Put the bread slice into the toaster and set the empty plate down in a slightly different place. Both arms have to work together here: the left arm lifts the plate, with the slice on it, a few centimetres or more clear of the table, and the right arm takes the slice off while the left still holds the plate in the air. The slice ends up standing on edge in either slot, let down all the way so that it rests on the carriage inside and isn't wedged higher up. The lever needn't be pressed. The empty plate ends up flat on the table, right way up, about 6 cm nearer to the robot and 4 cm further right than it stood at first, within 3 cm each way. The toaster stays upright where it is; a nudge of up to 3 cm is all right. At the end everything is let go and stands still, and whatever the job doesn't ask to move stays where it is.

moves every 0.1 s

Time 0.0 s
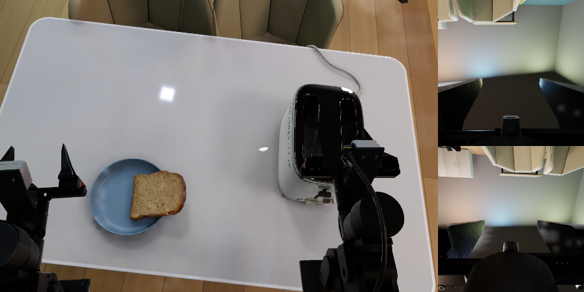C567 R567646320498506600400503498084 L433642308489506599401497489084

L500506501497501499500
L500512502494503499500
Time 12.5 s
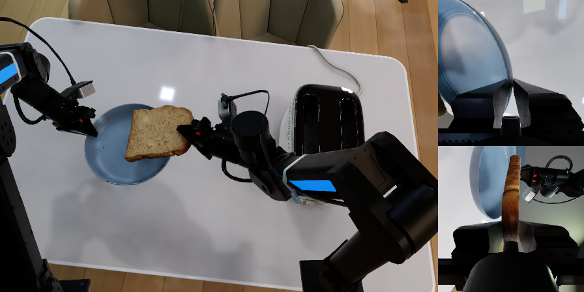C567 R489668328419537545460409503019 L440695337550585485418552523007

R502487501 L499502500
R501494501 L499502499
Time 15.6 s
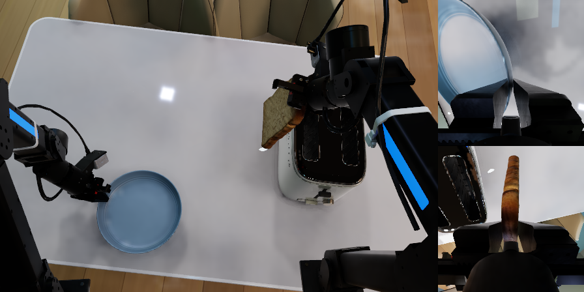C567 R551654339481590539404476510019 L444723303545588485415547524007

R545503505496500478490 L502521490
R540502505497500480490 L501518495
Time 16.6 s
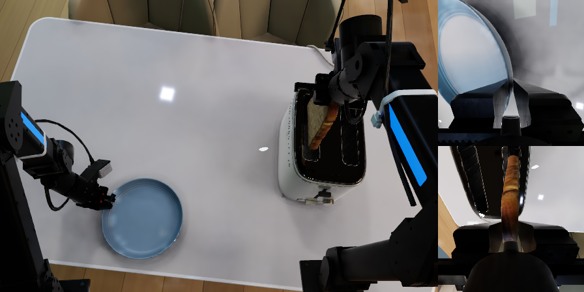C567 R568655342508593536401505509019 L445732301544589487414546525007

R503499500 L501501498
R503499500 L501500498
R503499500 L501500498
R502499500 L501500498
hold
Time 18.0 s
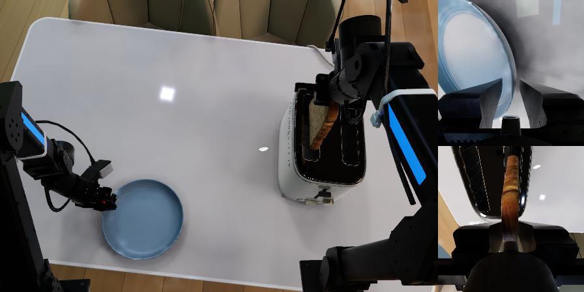C567 R568656342509593536401505510019 L446731301546588487415547524026

R503515505503501500490 L496503499
R503521505503501500490 L496503500
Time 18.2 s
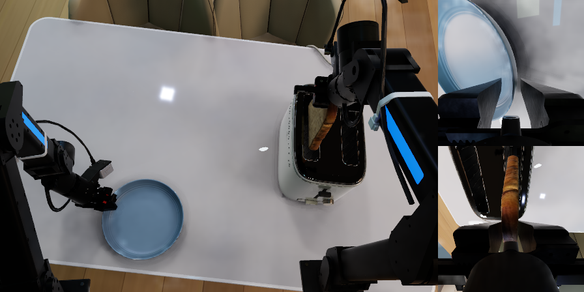C567 R569659343509592537401505511019 L446731301546588487415548523027

R502527504 L495503500
R501534503 L494500500
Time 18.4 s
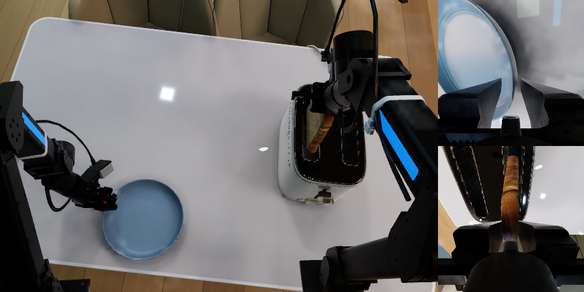C567 R569665343509592537401505511019 L446731301546588487415548523027

R501538503 L492497501
R500541503 L488489502
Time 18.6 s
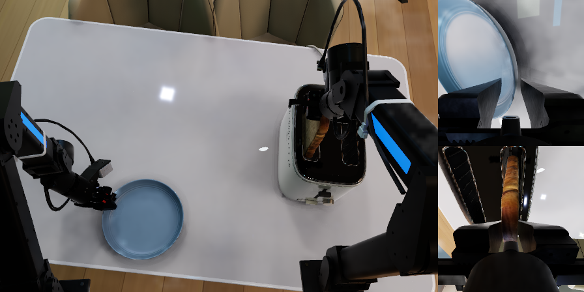C567 R569673342509593537401505511019 L446730301546588487415548523027

R500541504 L485482503500501503500
R500535504 L485475503500502503500
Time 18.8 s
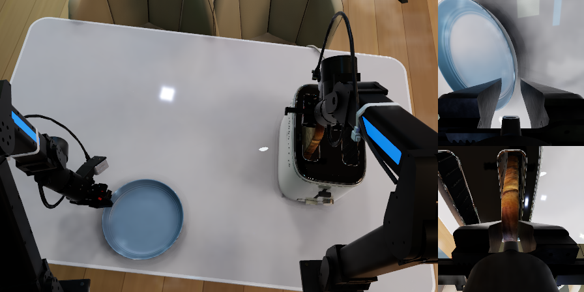C567 R569681342509593536401505511019 L444725302546588487415548523027

R500530504 L485472502500502503500
R499518504 L487472501500502503500
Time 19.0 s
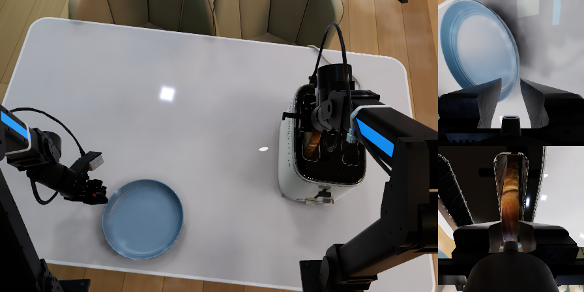C567 R569686343509592537401505511019 L442720303546588488415547523027

R500510503 L488474500499502503500
R500505502502500500525 L491479499499502502500
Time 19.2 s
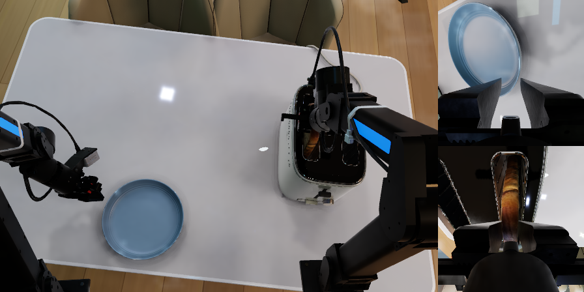C567 R569687343509592538401505511020 L441714303546588487415548524027

R500505500501500500524 L491482499
R500503500500500500520 L492489499
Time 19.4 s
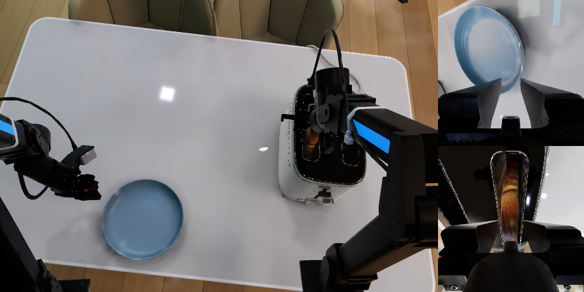C567 R569688344509592539401505511040 L440711303546588487416548523027

R500502499 L493493501500501503500
R500497499 L494498500500501503500
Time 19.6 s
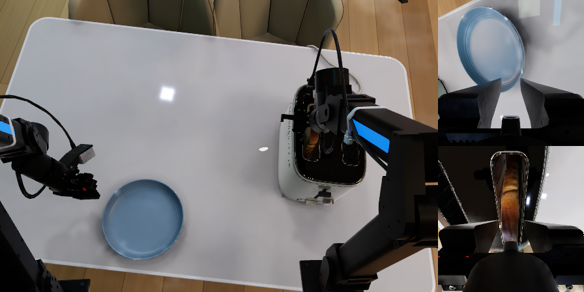C567 R569688344509592538401505511042 L440710303546588487416548523027

R500492499 L494501501500501503500
R500479497 L494502500500501503500
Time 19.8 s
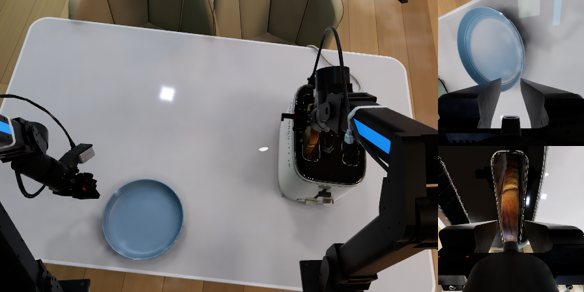C567 R569686344509592538401505511042 L440709303546588487416548523027

R499468495 L494502500500501503500
R498462492 L494502500500501503500
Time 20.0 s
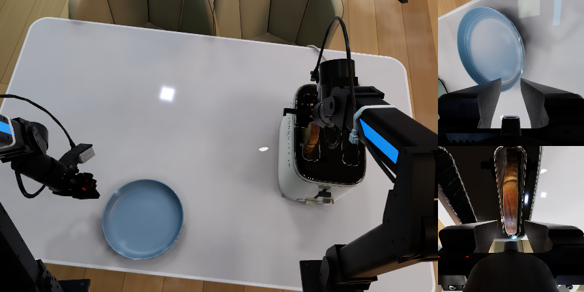C567 R569679343509591539401505511042 L440709303546588487416548523027

R498461488 L495502500500501503500
R498467487 L495502500500501503500
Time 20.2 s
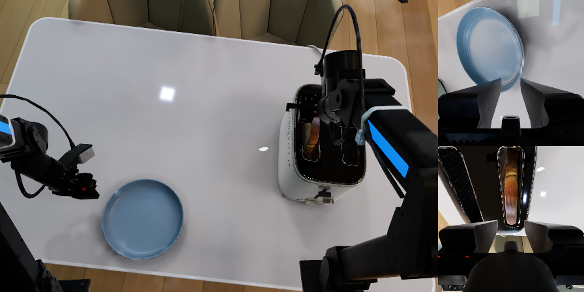C567 R568671342509591540401505511042 L440710303546588487415548524027

R498472487 L496502501
R498482490 L496502501
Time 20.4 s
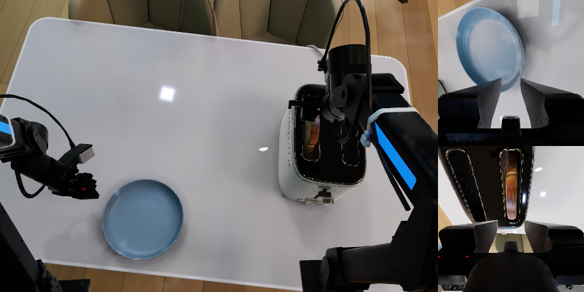C567 R568666340509592539401505511042 L440710303546588487415547524027

R499488493 L496502501
R499495496 L496502501
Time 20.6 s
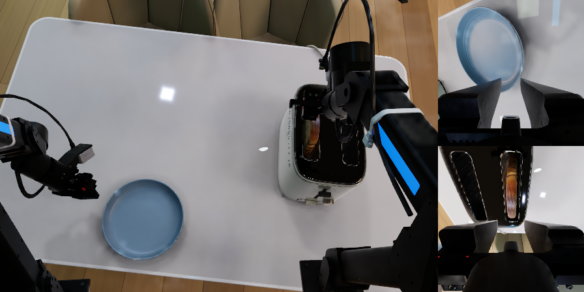C567 R568665339509592538401505511042 L440710303546588487415547524027

R500498497 L496502501
L496502501
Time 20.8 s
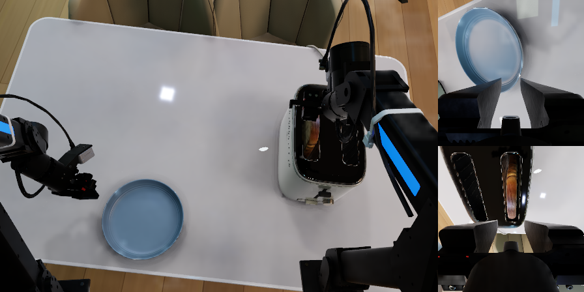C567 R568665339509592538401505511042 L440710303545588486415547524027

L497501501
L498501501
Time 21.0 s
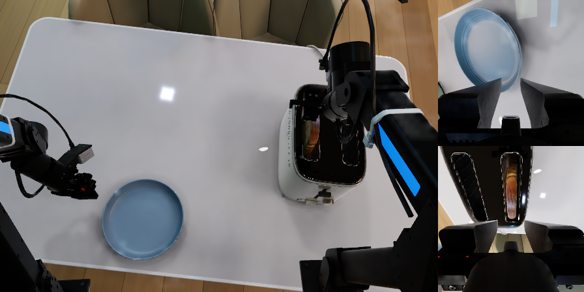C567 R568664339509592538401505511042 L439710303544589486415546524027

hold
hold
